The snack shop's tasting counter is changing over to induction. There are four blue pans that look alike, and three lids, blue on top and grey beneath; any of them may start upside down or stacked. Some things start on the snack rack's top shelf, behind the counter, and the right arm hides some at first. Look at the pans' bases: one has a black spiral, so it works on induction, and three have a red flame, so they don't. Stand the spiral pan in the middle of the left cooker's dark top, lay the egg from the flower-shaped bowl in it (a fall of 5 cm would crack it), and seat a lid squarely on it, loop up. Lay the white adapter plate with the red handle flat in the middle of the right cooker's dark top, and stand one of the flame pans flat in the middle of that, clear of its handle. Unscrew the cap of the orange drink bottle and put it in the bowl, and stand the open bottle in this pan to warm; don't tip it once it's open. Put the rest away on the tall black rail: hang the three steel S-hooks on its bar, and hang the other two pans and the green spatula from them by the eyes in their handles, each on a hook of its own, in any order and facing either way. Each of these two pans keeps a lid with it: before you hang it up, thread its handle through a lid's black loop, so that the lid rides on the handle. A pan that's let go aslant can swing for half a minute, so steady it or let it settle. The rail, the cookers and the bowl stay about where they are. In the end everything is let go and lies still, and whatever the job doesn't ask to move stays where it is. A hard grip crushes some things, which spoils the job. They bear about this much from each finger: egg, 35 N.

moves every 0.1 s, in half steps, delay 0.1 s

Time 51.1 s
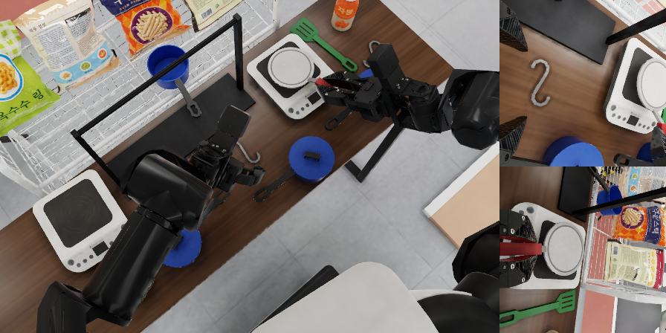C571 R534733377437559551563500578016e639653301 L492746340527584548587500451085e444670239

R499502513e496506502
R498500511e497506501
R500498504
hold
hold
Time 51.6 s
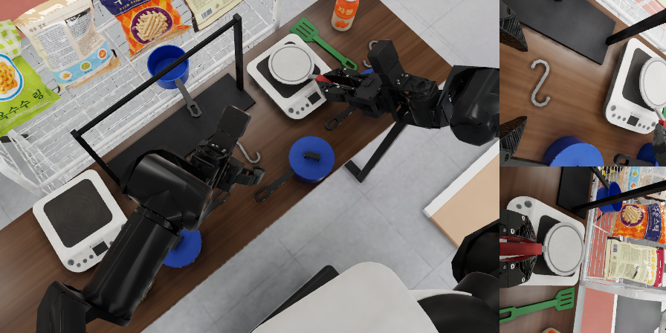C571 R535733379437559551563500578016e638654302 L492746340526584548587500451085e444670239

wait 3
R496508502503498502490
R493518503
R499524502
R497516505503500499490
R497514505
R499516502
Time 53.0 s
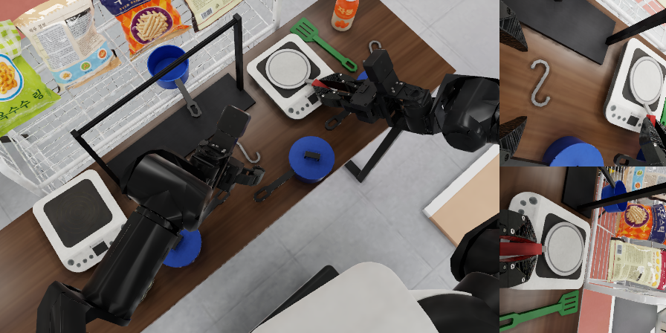C571 R534740380436557551562500578016e635655305 L492746340526584548587500451085e444670239

R501500503502500501517
R502502501500500500514
R501502498500500500507
hold
hold
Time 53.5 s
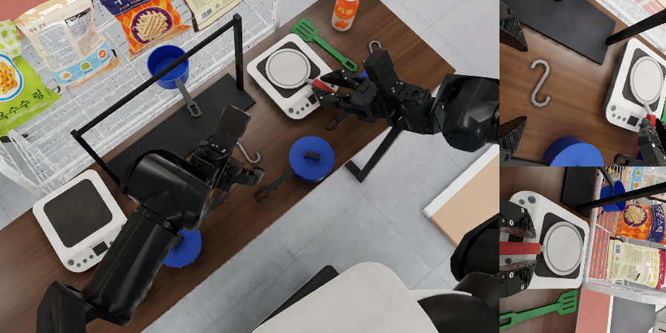C571 R533739380436556552562499578031e636655305 L492746340526584548587500451085e445670239

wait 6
R513484489 L505514510
R523470481 L509526517
R523468481 L514528515
R511480490 L510518506
R508484491 L509514505
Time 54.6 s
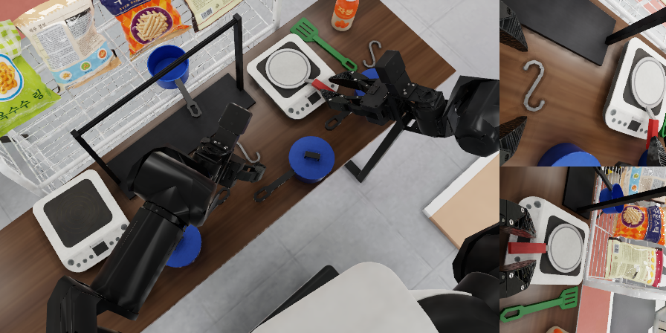C571 R538735377436556552563499578031e640654299 L492750343526584548587501451085e447670241

R509482489 L509514508
R511482490 L510516506500500500500
R507484492 L510514503
R507488492 L508512502
R506488494 L509510505
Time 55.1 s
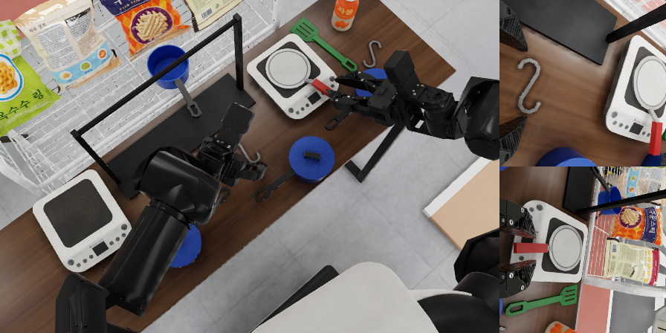C571 R540732375436556552563499578031e642654294 L493753345526584548587501452085e450671242

R506488494 L509510505
R504486493 L510512503
R503492495 L507508500499500497460
R499496497 L508504498499500497460
L505502499500500500460
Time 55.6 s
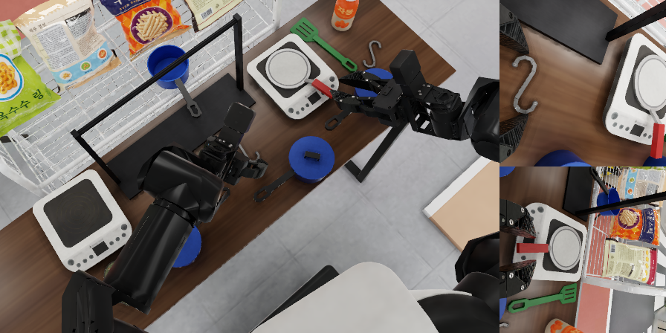C571 R542729374436556552563499578031e644653291 L494754346526584548587501452079e451672243

L503502499500500500460
L504502498498500499460
L504502498498500499460
L504502498
hold
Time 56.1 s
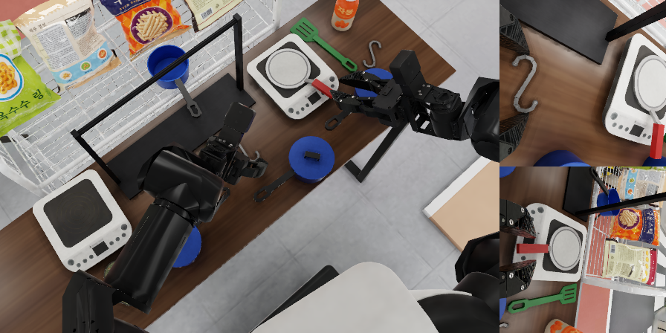C571 R542729373436556552562499578031e644653291 L494754346526584548588501452078e451672243

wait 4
L499470497501498498490
L499440495500498496490
L495422504503498495490
L485424498505490484490
L480432486506482471490
L471448478505478468490
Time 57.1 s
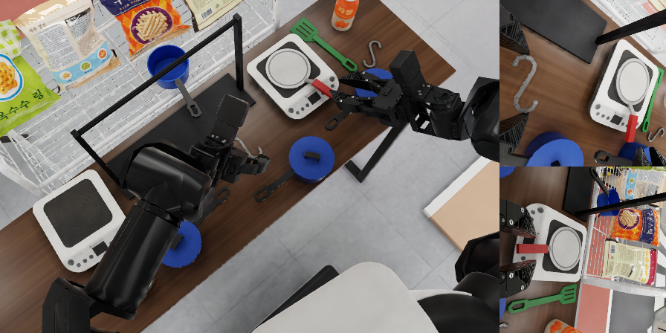C571 R542729373436556552562499578031e644653291 L494741343532581550590491456078e446670239

L479452476506480466490
L480452479506482466490
L474454482505480468490
R469500500500504500500 L476458490505482473490
R440502499502508504500 L479464492505486477490
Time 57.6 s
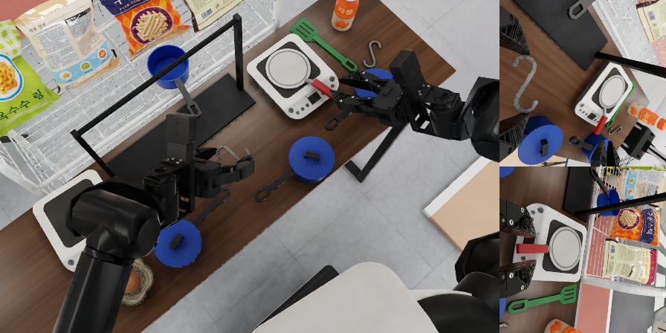C571 R541729374436556553563499577031e643653292 L489730337545568559589466471078e437677223

R421498492504506505500 L478466494503486479490
R453504493 L483478497503490488490
R450500493502504504507 L482478499504492486490
R438500498502510504507 L483468497505490480490
R426500495503508502505 L472468497505486480490
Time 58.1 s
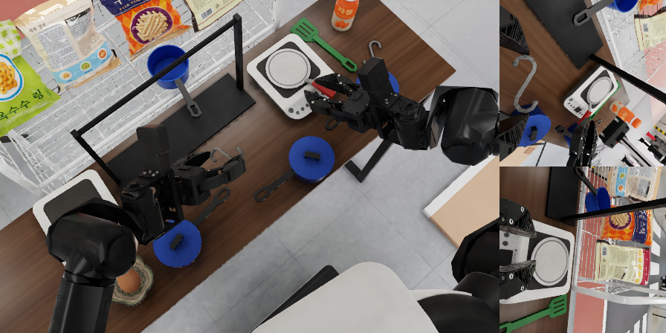C571 R526729373439553559569499572034e637655303 L486724335550558564584451479078e435681215

R454500498 L482478499503490488490
R453500497502504504500e478564494 L479478499503490488490
R441500502505510503500e467600480 L478468498504488481490
R425496497504510505500 L471468499502486480490
R451492503502506504500 L481478500503492488490
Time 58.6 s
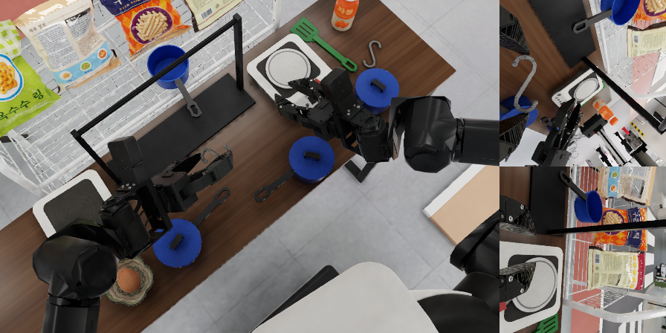C571 R511730372442550564574498568037e627668308 L481718333552549570577438486078e434683208

R454498503502506504500 L480478502503492488490
R442502503505510503500 L475472499504488481490
R426504495504508505500 L468468499503484479490e507518474
R453500500 L479480499503490488490e507514485
R457504502502506501500 L480476502503492488490
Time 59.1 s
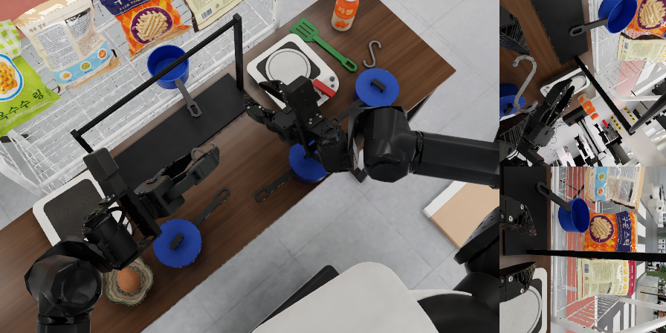C571 R496729371444546569578499563037e614685306 L476713332552540575568427492078e435686203

R442508503503510502500 L475468503504490481490
R426510495502510504500 L463468503503486479490
R456508499502506501500 L476482502502490489490
R458512500503506502500 L475480503502490489490
R447520503505510503500 L472470504504488481490
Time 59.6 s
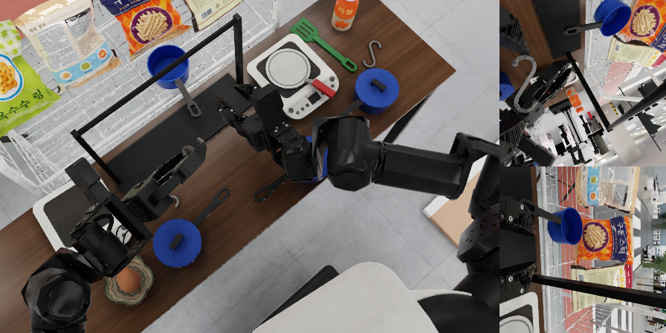C571 R483730371448542574582499557037e599695304 L472707332551531580557418495078e436688199

R430526493502508504500 L463470503503486479490
R459516498 L474482501501490487490
R460516501502506501500 L472480504502490489490
R449522504503510502500 L468472506503488483490
R431530494503508502500e415522470 L461468507503486479490
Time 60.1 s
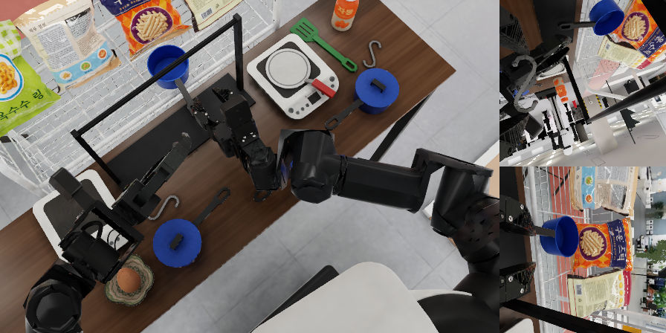C571 R469735371453539579586500552037e585701301 L466701333548522585544410498078e437690196

R461522500502506501500e449512481 L472482504501490487490
R490512501 L463476508501488482490
R505502508 L448460513503482472490
R502500504 L442460514503480472490
R502500504 L455466513503484476490e520518502
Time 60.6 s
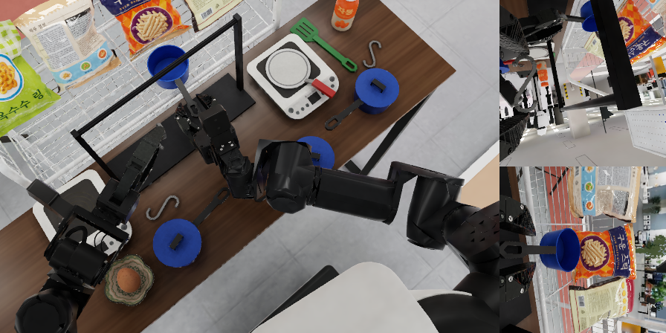C571 R462738370454538581587500549037e575703297 L457694335541511591524403501078e439692194

R502500504 L461470511502486480490e517516506
L474480508502492489490
L478484505502494492490
L477482507503492490490
L477484507502492489490
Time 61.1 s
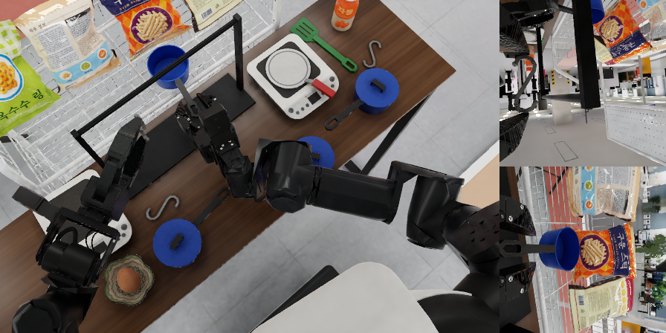C571 R462738370455538581587500549037e575703297 L450689336534504594510401500078e442695194

L482486506501494491490
L482486506501494494490
Re503494511 L482488506501494494490
Re503494511 L484486504501496494490
L484486504501496494490
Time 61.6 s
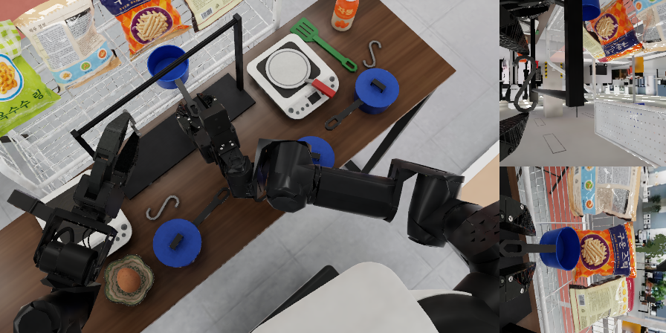C571 R463738370455538581587500549037e575703298 L446686338530501595503400500078e443696194

L486490503
L492492502
L493496503
L493494503
L495494501
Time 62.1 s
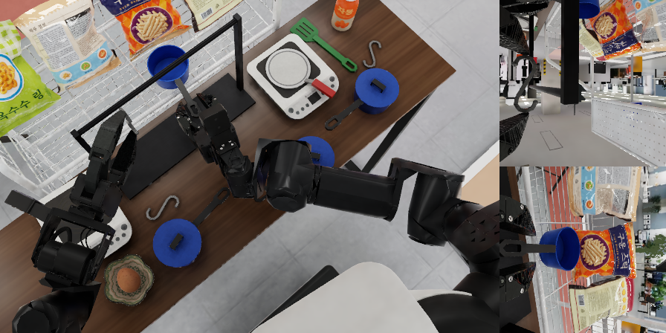C571 R462738370455538581587500549037e575703299 L445685338529500596500400500078e443696195

L495494501
L495494501
L497496501
hold
hold
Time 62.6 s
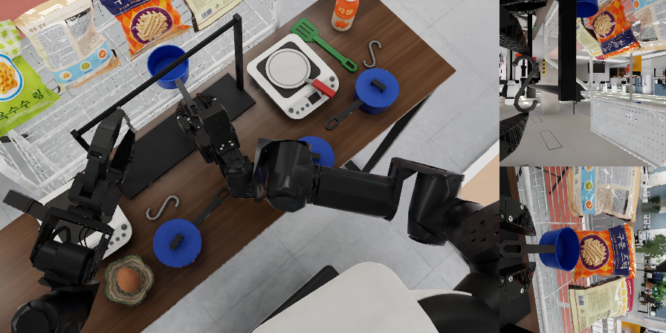C571 R462738370455538581587500549037e575703299 L445685338529500596500400500078e443696195

hold
L487502511502500501490
L477502519503500502490
L483500516
L493506512
L496514511
L494516510
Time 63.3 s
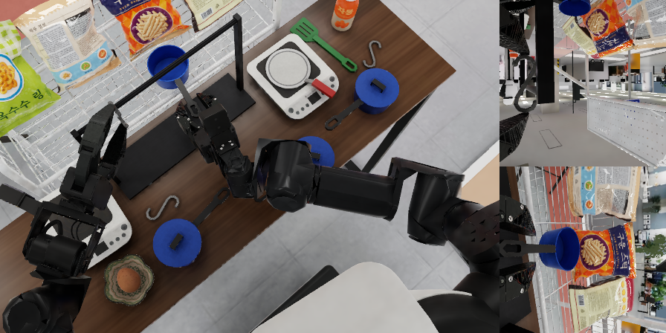C571 R462738370455538581587500549037e575702299 L440685341528498596501400498078e442694198

L497512510
L498512508
L501512505
L500514504
L500512504
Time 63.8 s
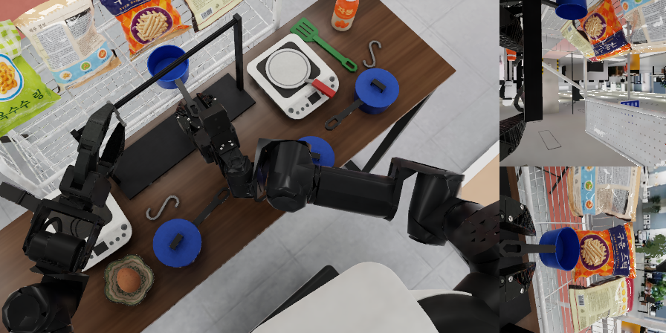C571 R462738370455538581587500549037e575702299 L439689343528499596501400498078e442693201

L501508503
L503502502
L504500500502500501514
L504502500502500501512
L504502500500500500510
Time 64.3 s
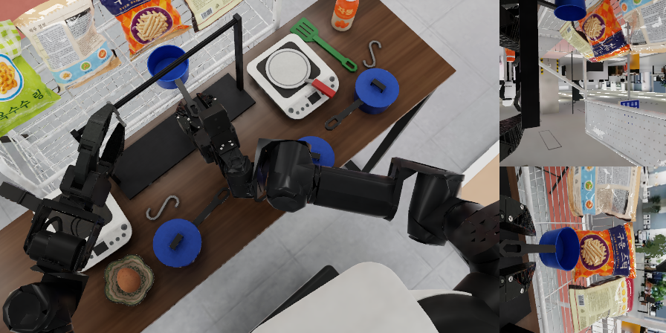C571 R462738370455538581587500549037e575702299 L439690343528498596502400497081e442693201

L502502501500500500506
hold
hold
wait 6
R492508514 L496500484
R486514527 L491500469
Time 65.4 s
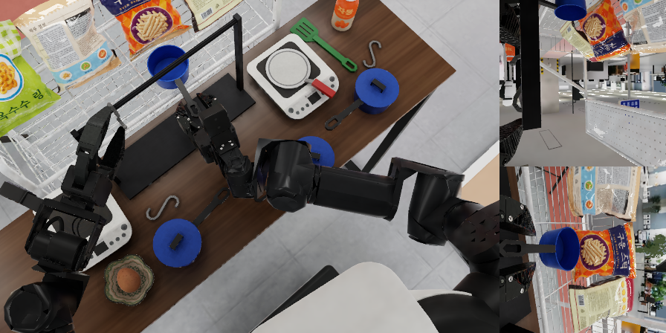C571 R462739371455538581587500549037e575702299 L439690343528498596502400497089e442693201

R483512525 L487500467
R489506514 L494498480
R491504511 L496498484
R488506512 L494496482
R488504512 L493498481
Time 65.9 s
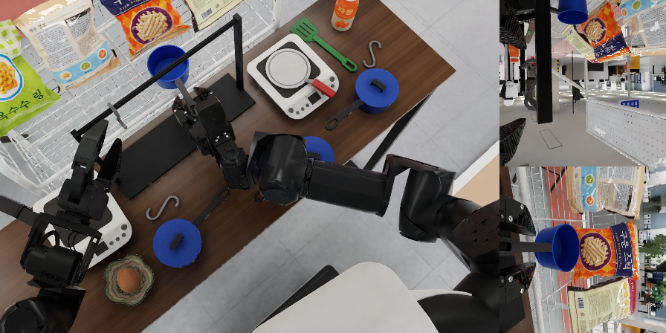C571 R460741376455538581587500549037e571702300 L437690337528498596502400497089e441694195

R491504511 L496496484
R491504511 L495496485
R489504510 L495496485
R489502510 L495498485
R492500505500500500463e494492510 L496496491
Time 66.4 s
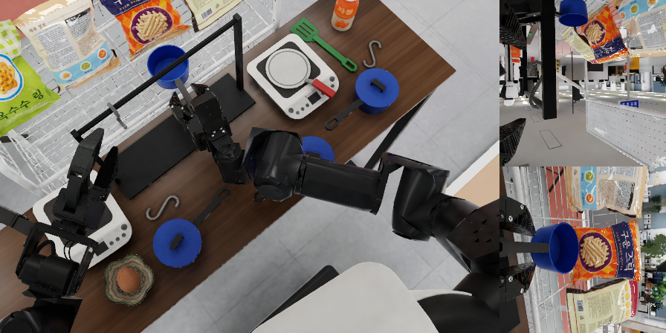C571 R458743379455538581587500549037e568701301 L436691334528498596502400498089e441694192

R497498501502500501463e497494510 L498496496
R498500499503500499472 L499496497
R501502498500500500486 L499496497
R501502498498500499486 L499496497
R499502497498500499486 L498496499
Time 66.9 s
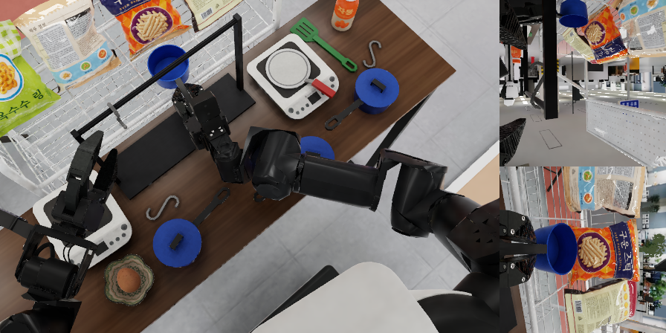C571 R457742380455537581587500548015e568700302 L436691333528498596502400498089e441694191

hold
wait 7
R505456496496498502490
R511414490493498503490
R531400479487492511490
R549416462475486518490
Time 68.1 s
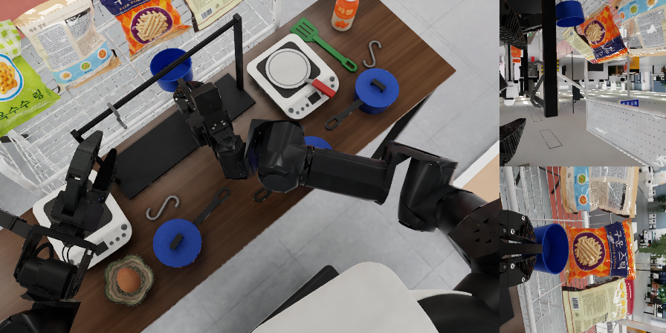C571 R460734377453542578587503550016e573699305 L436690333528498596502400497089e441694191

R565430458472486516490
R565430455472486516490
R564428457471486517490
R565430458472486516490e585472498
R565432458472486516490e583468494
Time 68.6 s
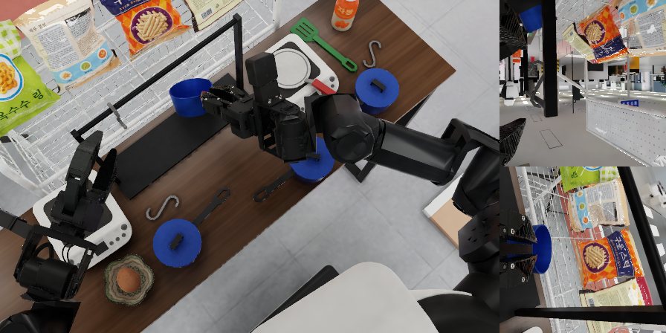C571 R476718364438555556577530556016e597692308 L436690333528498596502400497089e441694191

R565432458471488517490
R566434460472488516490
R567440459471486513500
R569442460471486513500
R500500500500500500500
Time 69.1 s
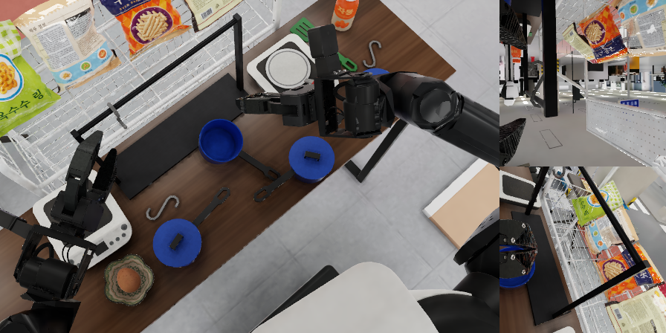C571 R492702350423558529563557552000e617682306 L436690333528498596502400497089e441694191

R500500500500500500500
R504488470488492504500
R514486508
hold
Re495514492
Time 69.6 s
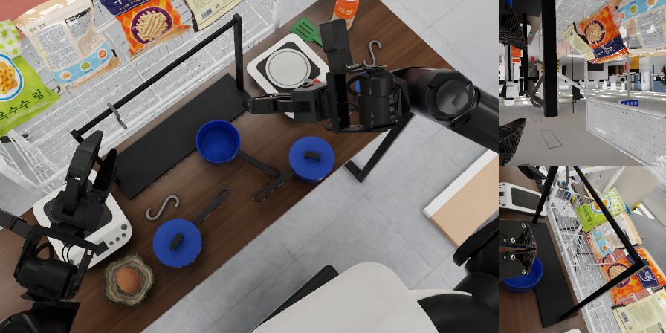C571 R493701349422558526561560552000e621678306 L436690333528498596502400497089e441694191

R505524491511494493525
R510544483521488485525e511482504
R512556468522482478533e513474510
R511556470523482477522
R510558468523482477513
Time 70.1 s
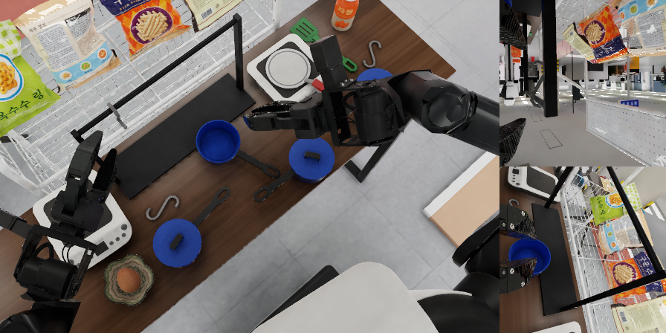C571 R496710346427563528562544565028e622676307 L436690333528498596502400497089e441694191

R511556470525482478506
R511556470524482479500
R511556467522482478500
R505532480513490487500
R505526484511492490500
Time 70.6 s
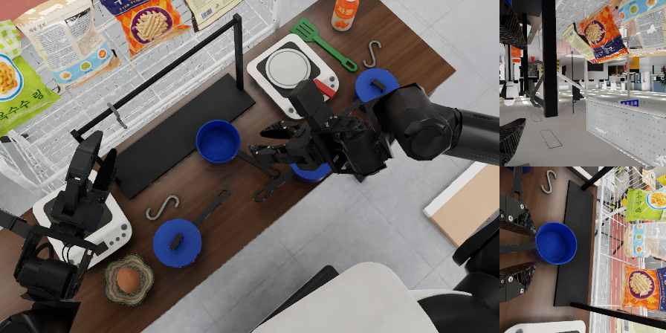C571 R499724339435570531557518580037e622675308 L436690333528498596502400497089e441694191

R508532486517490487500
R508536479514488485500
R501518487507494492500
R500512493508496495500
R501516491509494494500
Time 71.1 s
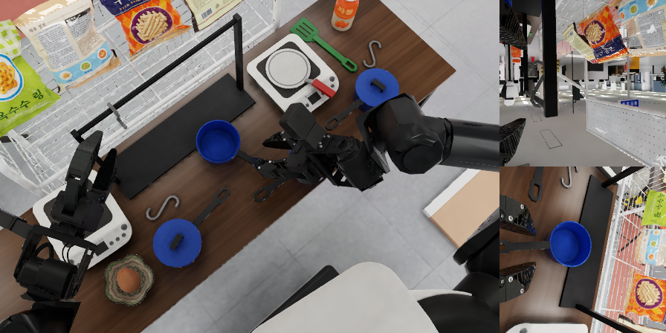C571 R500730336440572534553504585037e620676309 L436690333528498596502400497089e441694191

R502516489506494494500
R501512491506496494500
R501512491506496494500
R500512493507496497500
R501512494507496497500
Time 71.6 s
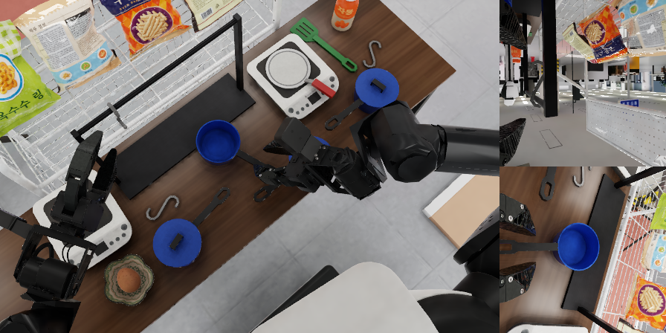C571 R501734334442573536549496587037e619678309 L436690333528498596502400497089e441694191

R501510491502496497500
R499504495
hold
hold
hold
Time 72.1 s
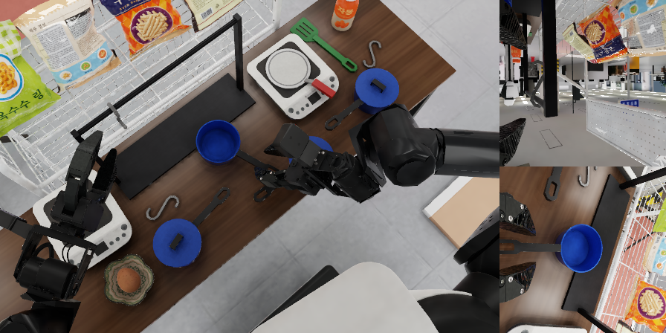C571 R501735333443573537548493588037e619678309 L436690333528498596502400497089e441694191

hold
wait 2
R490514505
R480524509
R480526509
R489514507
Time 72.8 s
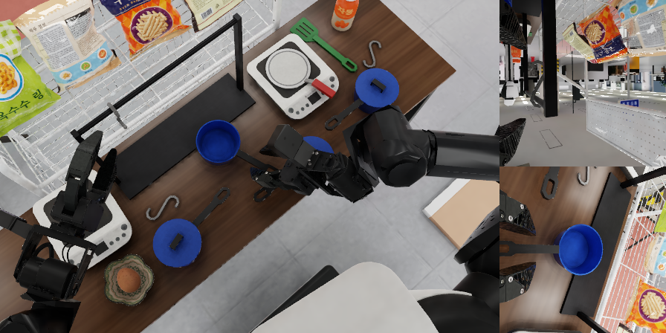C571 R499739334443573537547493588037e616681308 L436690333528498596502400497089e441694191

R491512506
R491512506
R491512506498502499500
R491510506
R490510505
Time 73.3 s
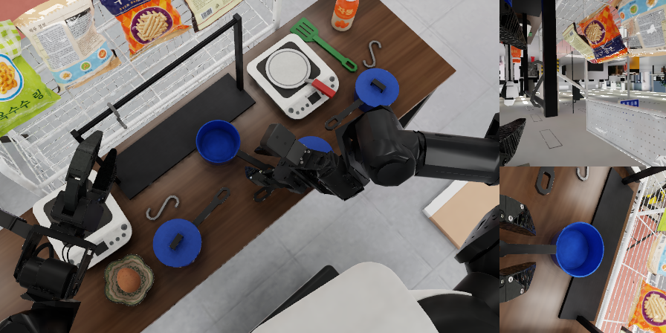C571 R496742336443574537548494587037e613684308 L436690333528498596502400497089e441694191

R492512505
R493510503
R496506502500500500463
R497502501500500500463
R499500502500500500472
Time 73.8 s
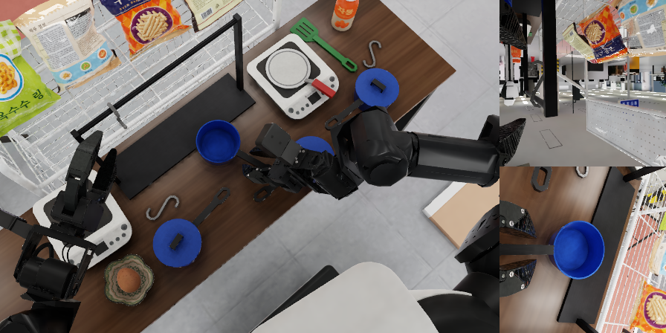C571 R495744337443574537548494587022e611685308 L436690333528498596502400497089e441694191

R499498502500500500487
R500498500500500500487
R500498500500500500487
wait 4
R480466514
R460434527499500502490
R466414538489496507490
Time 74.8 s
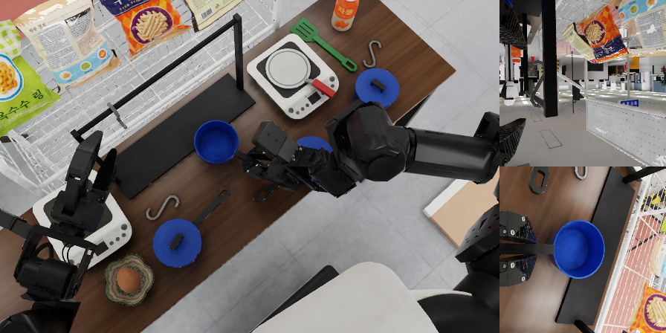C571 R493740337444575535548494588014e609685310 L436690333528498596502400497089e441694191

R488420532477492507490
R510434534473490507490
R517446526470490507490
R522454525469492505490
R520454521469490505490
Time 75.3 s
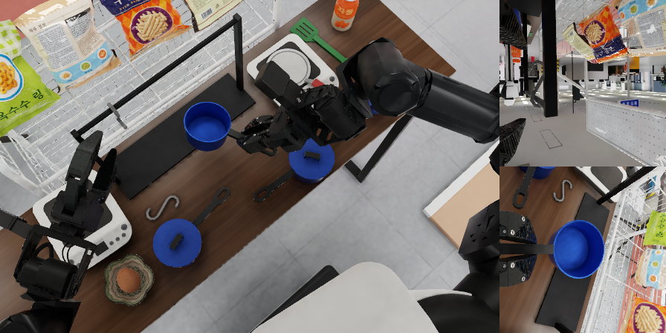C571 R492724341437577510538520590014e607676319 L436690333528498596502400497089e441694191

R522452522470490507490
R522452522470490507490
R523452521469490505490
R520452521469490505490
R521454520468490506490e490448529
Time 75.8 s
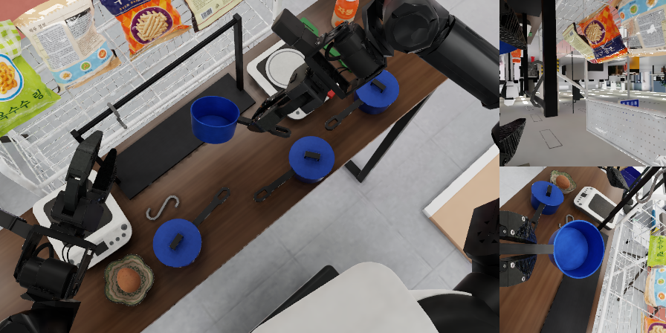C571 R497712344434572479525548584014e605667326 L436690333528498596502400497089e441694191

R520454517468490506490e491444527
R523458521469490505490
R518456516469490505490
R517456515468490506490
R519454511468488506490e473454521
